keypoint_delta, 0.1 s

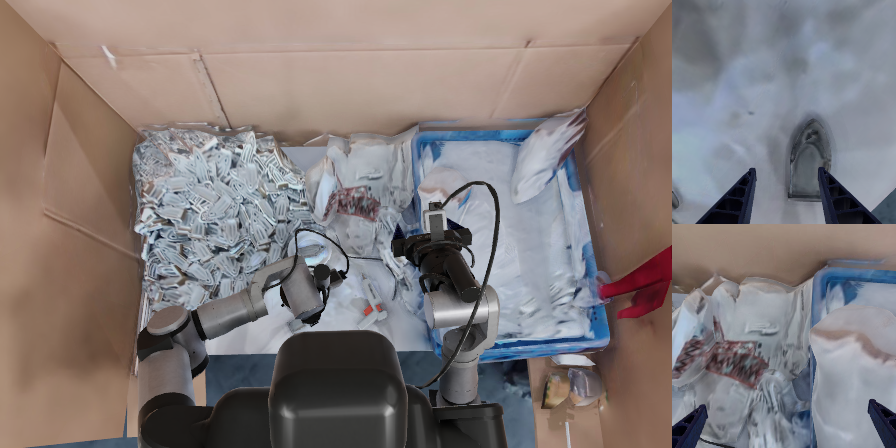R 178 1082 390, -14 56 82, 99 1 17, 103. L -100 1322 243, 1 100 3, 54 2 -84, 42. Camera 1369, -1 94 34, 100 1 0

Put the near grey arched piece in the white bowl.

L497505490498499501501501493
